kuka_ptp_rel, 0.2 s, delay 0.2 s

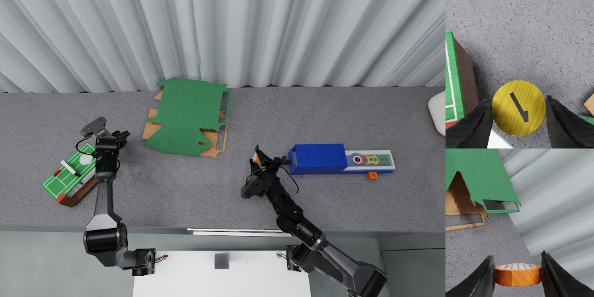R joints 49 58 -52 -61 30 13, 299 -126 239, 91 30 -30, 41 -45 79, 36. L joints 4 95 -90 20 62 -38, 410 401 142, 43 33 -84, 61 -79 0, 43. Camera -1 -4 1056, 38 -1 -92, -3 -100 0

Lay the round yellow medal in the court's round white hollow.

R: PTP_REL {A1 -0.36, A2 -0.09, A3 -0.06, A4 0.70, A5 -0.38, A6 -0.69}
R: GRIP(28.2)
L: PTP_REL {A1 2.06, A2 -0.37, A3 -0.12, A4 0.81, A5 0.68, A6 -1.29}
L: GRIP(35.8)
